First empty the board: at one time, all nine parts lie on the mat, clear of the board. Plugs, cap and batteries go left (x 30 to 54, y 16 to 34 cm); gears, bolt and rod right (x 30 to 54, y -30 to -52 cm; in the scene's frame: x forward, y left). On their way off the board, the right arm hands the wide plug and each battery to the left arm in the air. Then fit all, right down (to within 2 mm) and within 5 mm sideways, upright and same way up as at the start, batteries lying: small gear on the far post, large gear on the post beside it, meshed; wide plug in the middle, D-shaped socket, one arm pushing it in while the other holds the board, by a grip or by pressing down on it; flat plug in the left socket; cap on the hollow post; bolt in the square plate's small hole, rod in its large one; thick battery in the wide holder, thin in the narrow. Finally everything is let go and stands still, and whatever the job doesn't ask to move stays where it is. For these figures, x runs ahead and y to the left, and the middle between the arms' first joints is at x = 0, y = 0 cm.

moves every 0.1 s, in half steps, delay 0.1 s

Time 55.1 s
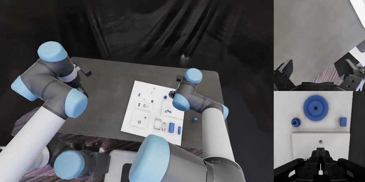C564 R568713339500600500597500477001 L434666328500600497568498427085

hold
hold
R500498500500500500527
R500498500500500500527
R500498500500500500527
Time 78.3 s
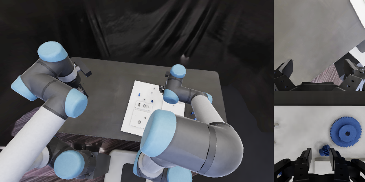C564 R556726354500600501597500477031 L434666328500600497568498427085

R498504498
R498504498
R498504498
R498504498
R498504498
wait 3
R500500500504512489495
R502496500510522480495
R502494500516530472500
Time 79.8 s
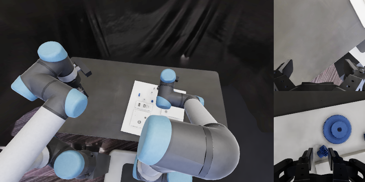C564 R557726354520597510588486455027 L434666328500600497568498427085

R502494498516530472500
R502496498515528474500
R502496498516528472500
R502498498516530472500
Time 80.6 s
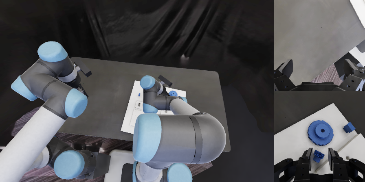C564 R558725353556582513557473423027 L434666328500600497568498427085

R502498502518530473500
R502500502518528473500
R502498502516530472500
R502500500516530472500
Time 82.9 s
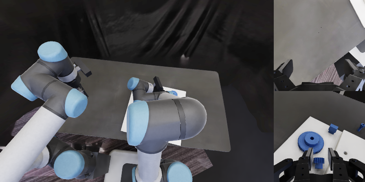C564 R559725353581559502519477405027 L434666328500600497568498427085

R504506501
R504504501
R504504501
R504504501500502500500
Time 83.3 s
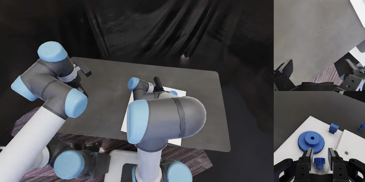C564 R559726354581559502519477404027 L434666328500600497568498427085

R504506501
R506506501
R504506499
R504504499500502500500
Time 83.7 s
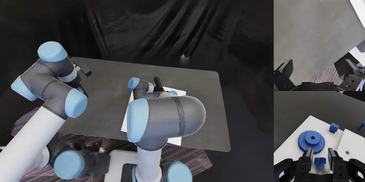C564 R559727354581559501518477404027 L434666328500600497568498427085

R502506498
R504506499
R504506499
R502506498
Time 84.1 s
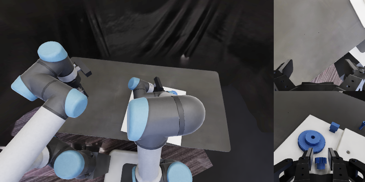C564 R560728354581559501517477404027 L434666328500600497568498427085

R503508496
R503508496
R503506496
R503506496
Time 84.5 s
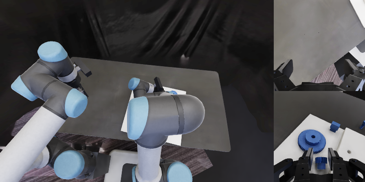C564 R560729354581559501517477404027 L434666328500600497568498427085

R503506494
R501508494
R501508494
R503506496
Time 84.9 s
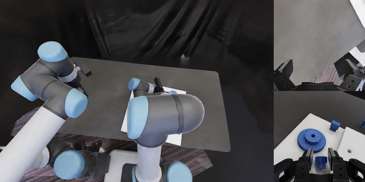C564 R560730354581559501517477404027 L434666328500600497568498427085

R503504496
R503504496
R501506494
R501506494
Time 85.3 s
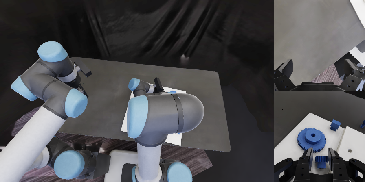C564 R560730354581559501517477404027 L434666328500600497568498427085

R501504494
R503504496
R503504496
R500504498
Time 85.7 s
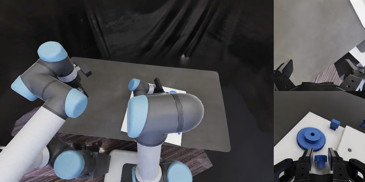C564 R560731353581559501517477404027 L434666328500600497568498427085

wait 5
R500502498
hold
hold
R500502500500500500473
R500502500500500500473
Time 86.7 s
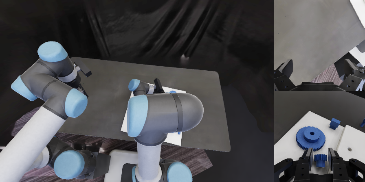C564 R560731353581559501517477404026 L434666328500600497568498427085

R500500500500500500475
R500500498500500502480
R500500498500500502480
R500498500500500500480
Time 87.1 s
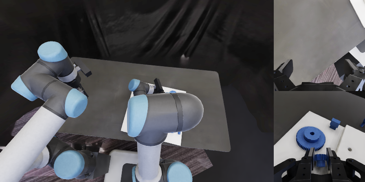C564 R560731353581559501517477404020 L434666328500600497568498427085

R500492502
R499484504
R499474504
R499468506
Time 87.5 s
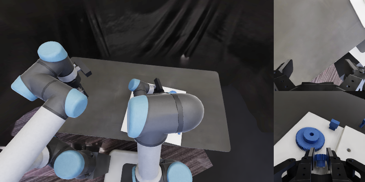C564 R560730353581559500517477404020 L434666328500600497568498427085

R499452506
R499438506
R499452504
R499474504
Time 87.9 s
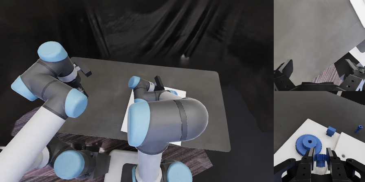C564 R560723353581559500517476404020 L434666328500600497568498427085

R499494504
R499494504
R499494504
R499494504
R499494504
R499494504
R500496502
hold
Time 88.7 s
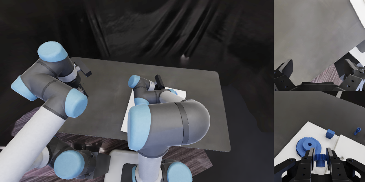C564 R560721353581559500517477404020 L434666328500600497568498427085

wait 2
R511498498498500510490
R522496494496500520490
R531496490495500526490
R522498490497500518490
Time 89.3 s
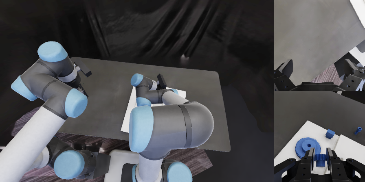C564 R562721353576565500519477405020 L434666328500600497568498427085

R522500490497500518490
R522500490498498520490
R531498488497498526490
R523498488497498518490
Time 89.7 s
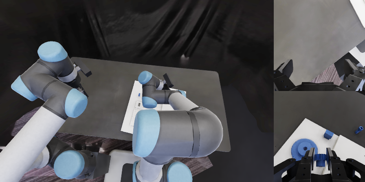C564 R566720352567574499523478405020 L434666328500600497568498427085

R525498489497500518490
R525500489496500520490
R531500486495500526490
R523500488496500520490
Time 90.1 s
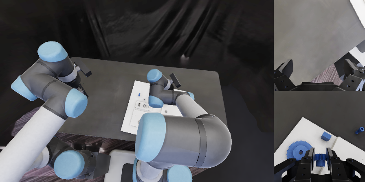C564 R571720350557582498526480406020 L434666328500600497568498427085

R523500488496500520490
R523500488496498520490
R529500485495498526490
R521500488497498518490
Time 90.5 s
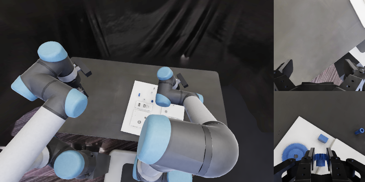C564 R575719348546589496529481406020 L434666328500600497568498427085

R523500488496500520490
R525500489496500520490
R531500488495500527490
R520500492497498518490
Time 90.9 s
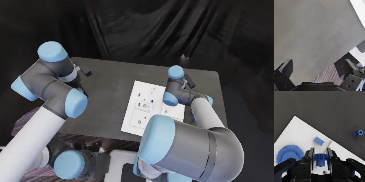C564 R579719346534594494532483407020 L434666328500600497568498427085

R522500492497498518490
R524500491496498520490
R531500490495500527490
R528502491497500526490
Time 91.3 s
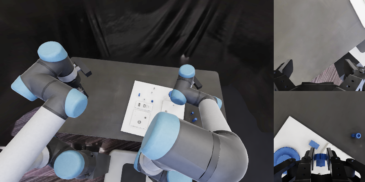C564 R583719345521597492535485407020 L434666328500600497568498427085

R531502490497500524490
R531504488496498522490
R529504489496498520490
R526508491496500520490
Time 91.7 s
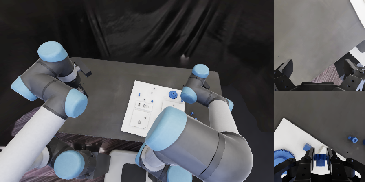C564 R588720343507599490537488408020 L434666328500600497568498427085

R528510491496500520490
R531510490496500522490
R529512489496498520490
R527514489496500522490
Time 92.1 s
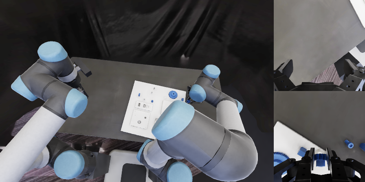C564 R593721341494599488539491408020 L434666328500600497568498427085

R526516491496498522490
R528514491495500524490
R526514491496498520490
R522516492497500518490
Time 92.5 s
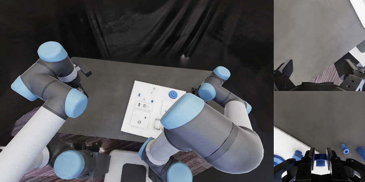C564 R598723340481597486540494409020 L434666328500600497568498427085

R516518493497500514490
R513518494497500514490
R513518494498500512490
R513516494498498512490
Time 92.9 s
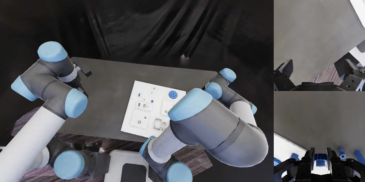C564 R601725338473595484541497409020 L434666328500600497568498427085

R511516496498500510490
R507512497498500508490
R504512499499500506490
R505512497
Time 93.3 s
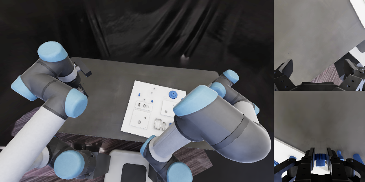C564 R602727338468593484541498409020 L434666328500600497568498427085

R505514497499500504490
R505514497499500504490
R502514498
R502512498499500504490
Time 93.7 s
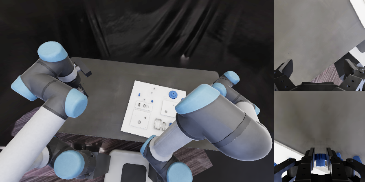C564 R603729338466593484541499409020 L434666328500600497568498427085

R502512498
R502510498499500504490
R502510498
R502510498497500504490
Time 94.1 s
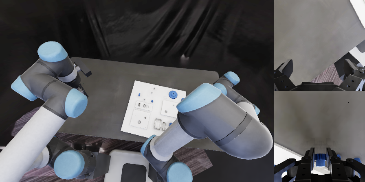C564 R603730338465592484542500409020 L434666328500600497568498427085

R502510498
R502510498
R502510498499500504490
R503510496
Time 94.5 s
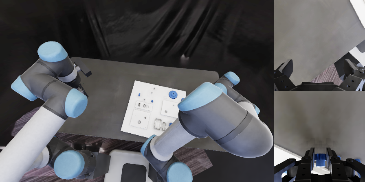C564 R604731338464592483542499409020 L434666328500600497568498427085

R503510496
R501510496
R500510498
R500510498499500504490
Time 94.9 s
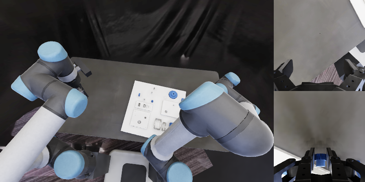C564 R604732338463591483542500409020 L434666328500600497568498427085

R501508496
R501508496
R500506498
R498506498
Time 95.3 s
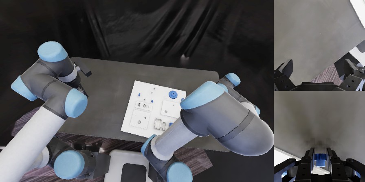C564 R604732337461591483542501409020 L434666328500600497568498427085

R498504498
R498504498
R498504498
R498504498
R500504498
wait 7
R500502500
R500504500
R500506500
R498504500
R498504500
R498504500
